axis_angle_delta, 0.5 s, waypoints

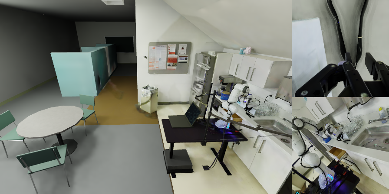R 504 209 800, 19 -2 -98, -98 9 -19, 30. Camera -1380 -1827 2036, 4 91 -41, 100 -4 0

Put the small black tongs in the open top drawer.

position: -0.3 -4.1 -1.2; rotation: -0.11 0.11 -0.99 0.3; gripper: 2.5
